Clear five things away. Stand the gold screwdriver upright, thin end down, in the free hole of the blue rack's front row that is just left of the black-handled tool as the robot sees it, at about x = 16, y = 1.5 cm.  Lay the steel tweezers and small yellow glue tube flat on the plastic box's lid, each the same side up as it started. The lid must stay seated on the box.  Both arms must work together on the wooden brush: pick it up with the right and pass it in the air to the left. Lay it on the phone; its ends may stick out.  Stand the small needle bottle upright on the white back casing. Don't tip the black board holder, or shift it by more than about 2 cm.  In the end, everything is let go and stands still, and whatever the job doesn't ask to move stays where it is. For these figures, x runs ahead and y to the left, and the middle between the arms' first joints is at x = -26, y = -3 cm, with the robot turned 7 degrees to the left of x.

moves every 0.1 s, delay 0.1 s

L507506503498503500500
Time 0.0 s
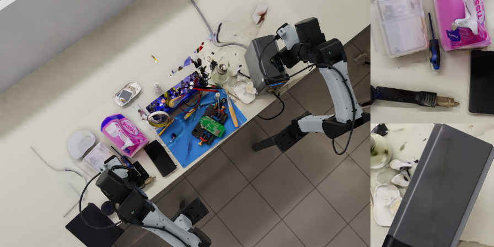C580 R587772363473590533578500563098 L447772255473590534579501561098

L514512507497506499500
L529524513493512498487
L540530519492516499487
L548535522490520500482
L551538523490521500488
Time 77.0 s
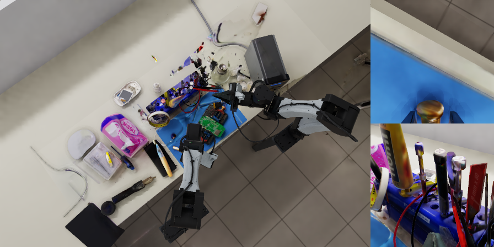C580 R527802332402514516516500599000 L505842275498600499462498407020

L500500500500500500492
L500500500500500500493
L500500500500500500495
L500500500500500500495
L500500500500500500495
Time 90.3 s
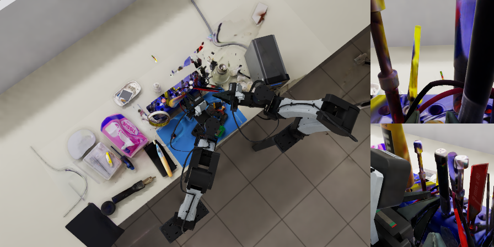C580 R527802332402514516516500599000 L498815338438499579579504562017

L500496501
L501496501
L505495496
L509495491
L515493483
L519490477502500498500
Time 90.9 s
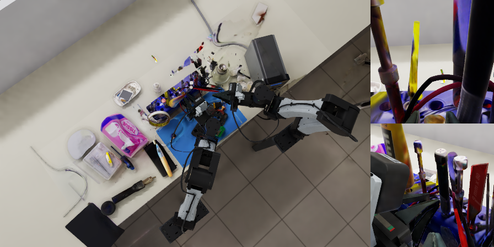C580 R527802332402514516516500599000 L500816337438500579579506561017

L522483470502499496500
L524474466503499494500
L519472471505498493500
L513476478506498492500
L504484487506497494500
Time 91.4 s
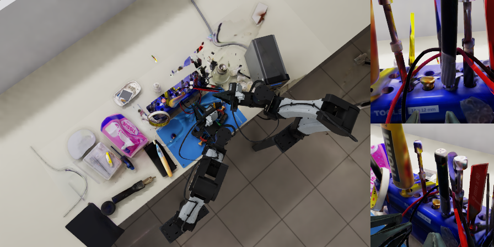C580 R527802332402514516516500599000 L509815326440504580580509559017

L500487492506497495500
L500487495505498495500
L500487496505499496500
L501487496505500496500
L501486496506500496500
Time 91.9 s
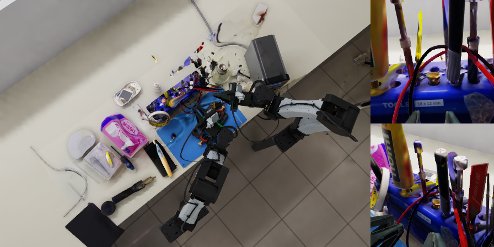C580 R527802332402514516516500599000 L509815324438504578579507561017

L501487497505500496500
L501491499503500497500
L501497499
hold
L500502500
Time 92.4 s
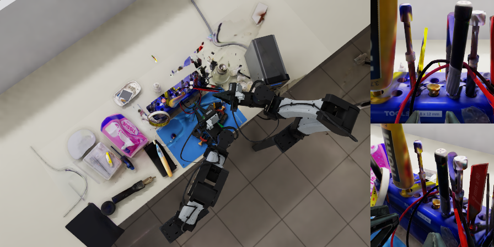C580 R527802332402514516516500599000 L510811324438503579579501562017

hold
hold
hold
hold
R500500500500500500534 L500500500500500501518
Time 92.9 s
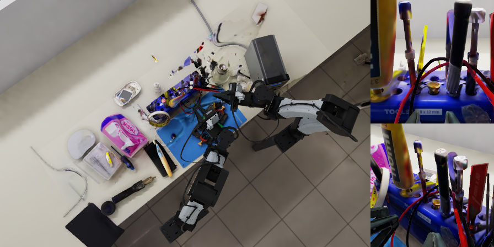C580 R527802332402514516516500599000 L510811324438503579579501562017

R499500500500500500534 L500500500500500501518
R500500500500500500518 L500500500500500501509
hold
hold
hold
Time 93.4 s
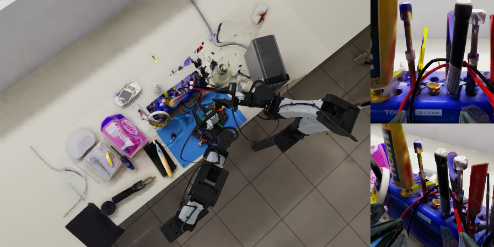C580 R527802332402514516516500599034 L510811324438503579579501562034

hold
L500502501
L500502501
L500502501
L500502501
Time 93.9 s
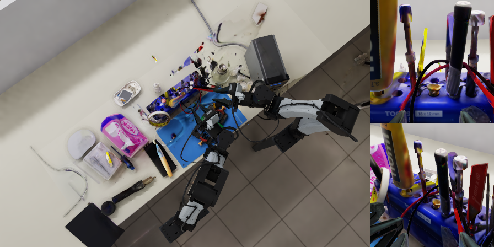C580 R527802332402514516516500599034 L510811324438502579579502562034

L500502501
L500502500
L500502500
L500502500
L500502500
L500502500
L500502501
L500502500
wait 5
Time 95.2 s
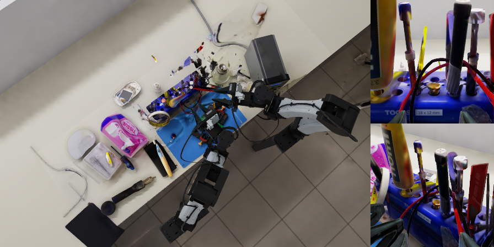C580 R527802332402514516516500599034 L510811324438503579579502562034

hold
hold
hold
hold
hold
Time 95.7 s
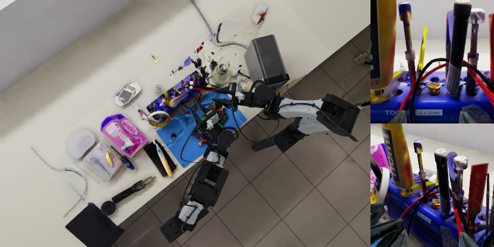C580 R527802332402514516516500599034 L510811324438503579579502562034

hold
hold
hold
hold
hold
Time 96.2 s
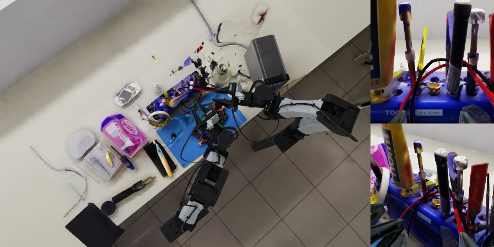C580 R527802332402514516516500599034 L510811324438503579579502562034

done
